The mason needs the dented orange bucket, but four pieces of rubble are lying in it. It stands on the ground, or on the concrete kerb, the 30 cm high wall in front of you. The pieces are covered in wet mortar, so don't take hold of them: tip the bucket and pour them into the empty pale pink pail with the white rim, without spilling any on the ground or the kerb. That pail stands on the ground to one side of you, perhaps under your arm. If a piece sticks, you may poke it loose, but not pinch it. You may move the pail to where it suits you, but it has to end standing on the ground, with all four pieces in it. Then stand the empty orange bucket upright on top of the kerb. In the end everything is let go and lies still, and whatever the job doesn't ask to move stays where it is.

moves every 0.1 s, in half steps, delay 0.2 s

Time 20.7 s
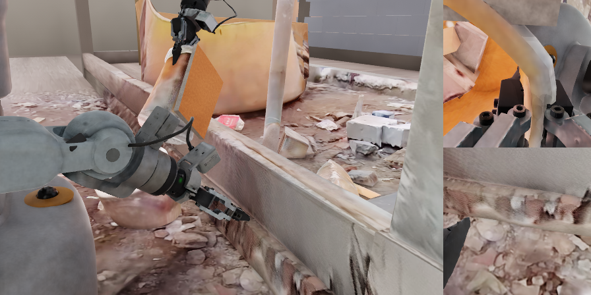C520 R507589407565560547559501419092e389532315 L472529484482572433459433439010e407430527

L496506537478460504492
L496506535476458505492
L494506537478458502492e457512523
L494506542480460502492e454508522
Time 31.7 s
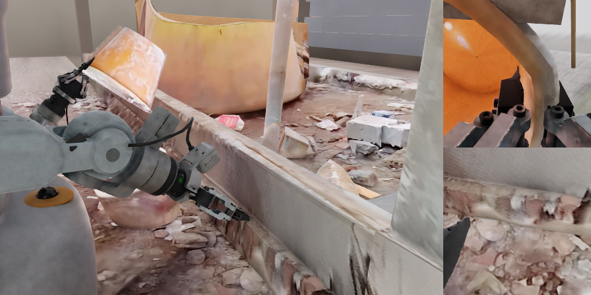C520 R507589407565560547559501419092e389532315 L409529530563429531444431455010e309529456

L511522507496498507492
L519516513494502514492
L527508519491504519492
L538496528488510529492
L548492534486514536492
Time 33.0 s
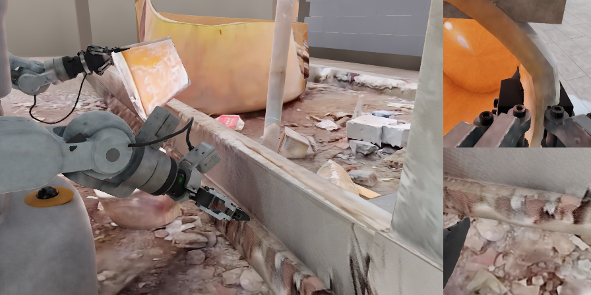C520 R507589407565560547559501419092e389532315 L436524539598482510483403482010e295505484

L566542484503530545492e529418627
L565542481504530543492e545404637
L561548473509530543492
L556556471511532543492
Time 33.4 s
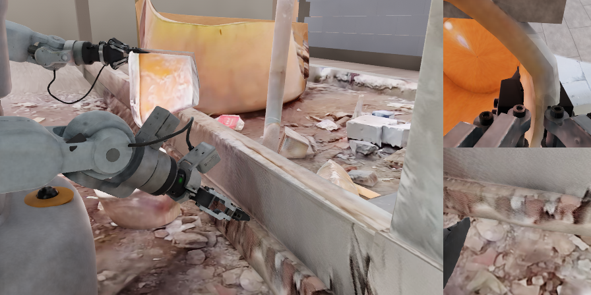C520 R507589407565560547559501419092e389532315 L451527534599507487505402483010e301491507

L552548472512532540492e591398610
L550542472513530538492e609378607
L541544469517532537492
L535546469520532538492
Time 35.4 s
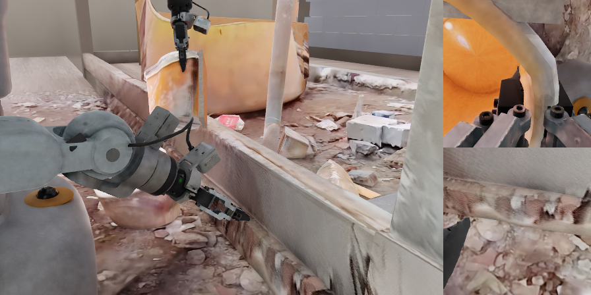C520 R507589407565560547559501419092e389532315 L474536508502594467496467406010e411405505

L528526602544534495492
L533534609544532493492
L535544611541526492492
L540544605539522490492
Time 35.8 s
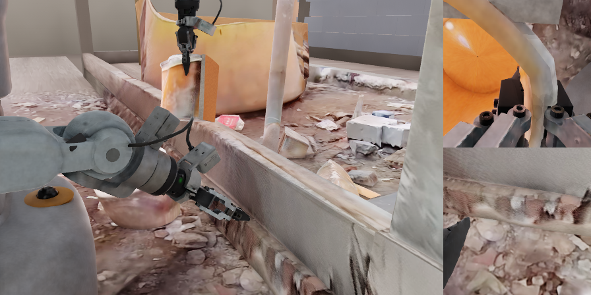C520 R507589407565560547559501419092e389532315 L477541521497599490472490405010e417406501

L536542587533518492492e516534520
L535538575527512492492e509536529
L531534555519506492492
L500500500500500500492
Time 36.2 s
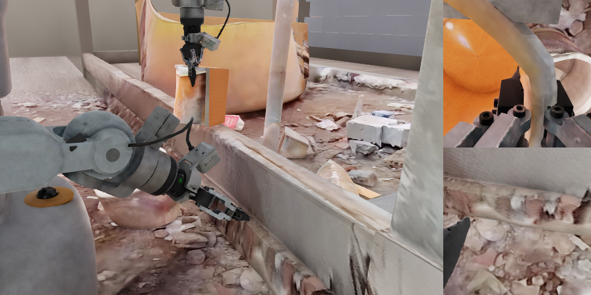C520 R507589407565560547559501419092e389532315 L481550532500600507460506409010e421410501

L500500500500500500492
hold
L501500504
L506504513
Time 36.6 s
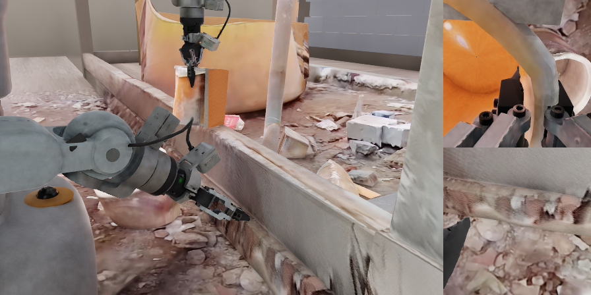C520 R507589407565560547559501419092e389532315 L479548528498600502460501408010e421410502

L506504513
L506492515
L506478515
L515468529510500493492
L526464551519502488492
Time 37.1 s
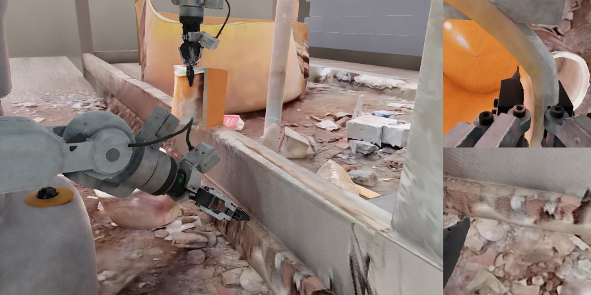C520 R507589407565560547559501419092e389532315 L478547525496600500460498408010e420409501

L535470567525502484492
L536480573525504484492
L533494569523502487492e492504515
L532500564521502487492e495510518
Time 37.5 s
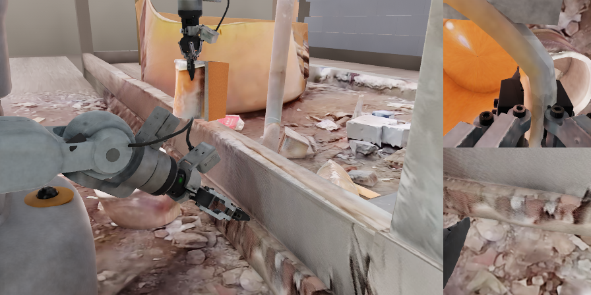C520 R507589407565560547559501419092e389532315 L480543530502600508459508409010e418407501

L525508549516502491492
L520512540512500492492
L519512536510500493492
L519512534511500495492
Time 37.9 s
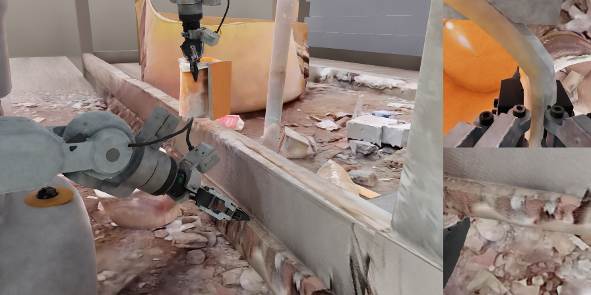C520 R507589407565560547559501419092e389532315 L482546535506599514458515410010e418408502

L519512534511500495492
L520510534511500495492
L523504535508500493492
L522502533508500493492
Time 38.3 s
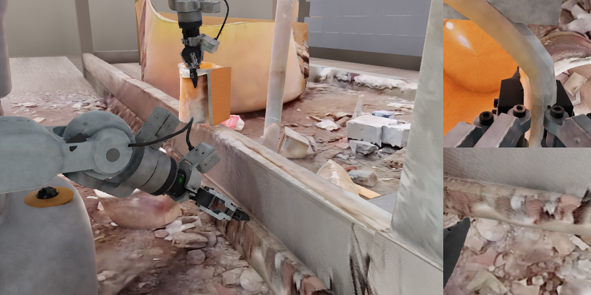C520 R507589407565560547559501419092e389532315 L482550535506599514458515410010e419410503

L521498535510500493492
L521494535511500495492
L520492534509500495492
L520490534509500495492
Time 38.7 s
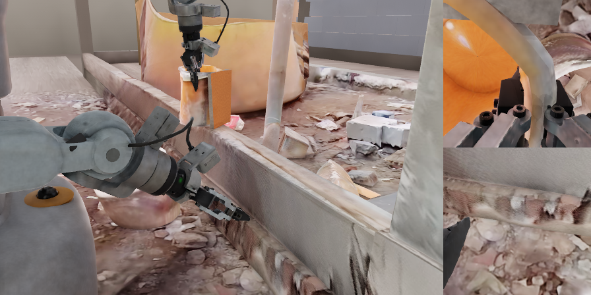C520 R507589407565560547559501419092e389532315 L482552535506599514458515410010e420412504

L519490534511500495492
L518492532510500493492
L518492532508500493492
L520490532509500495492
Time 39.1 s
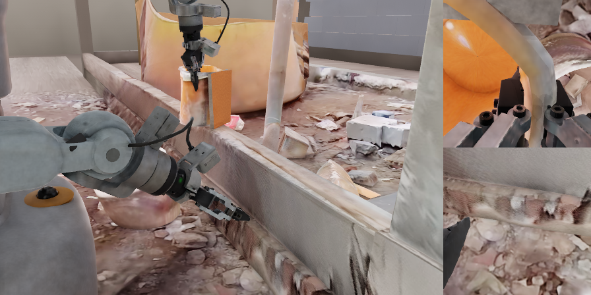C520 R507589407565560547559501419092e389532315 L482552535506599514458516411010e420412504

L520490532509500495492
L518490532509500495492
L518490532508500493492
L519490534510500493492
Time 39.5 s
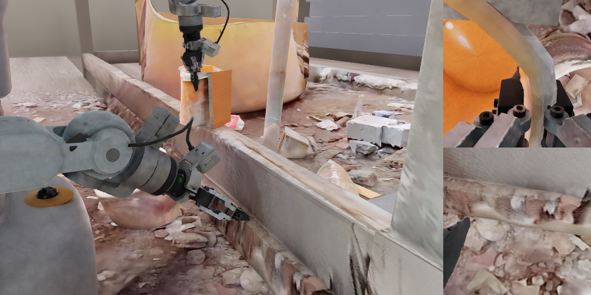C520 R507589407565560547559501419092e389532315 L482552535506599514458515411010e420412504

L519490534511500495492
L519490534509500495492
L519490534509500495492
L519490534511500495492
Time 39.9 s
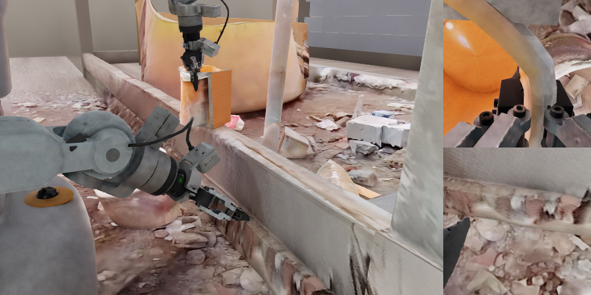C520 R507589407565560547559501419092e389532315 L482552535506599514458515411010e420412504

L519492534511500495492
L519492534509500495492
L518490532508498493492
L518490532508498493492
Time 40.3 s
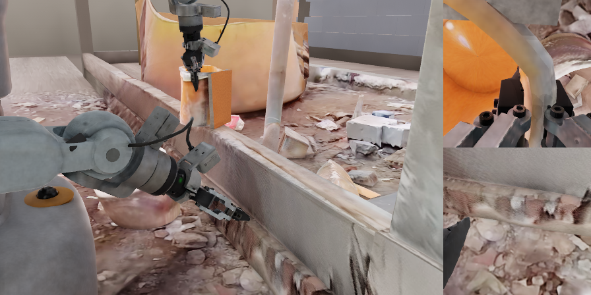C520 R507589407565560547559501419092e389532315 L483552535506599514458515411010e420412504

L516490533511500495492
L517490535509500495492
L519490534509500495492
L519490534509500495492
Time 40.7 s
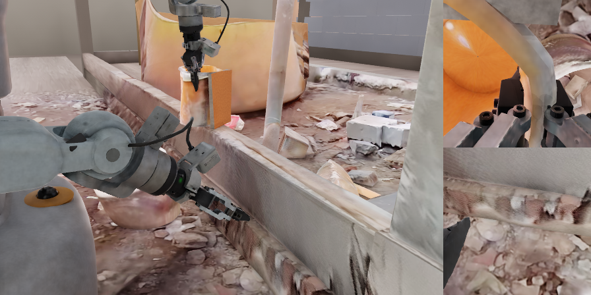C520 R507589407565560547559501419092e389532315 L483552535506599514458515410010e420412504

L517492535511500495492
L517492535511500495492
L516490533511500495492
L518490532509500495492
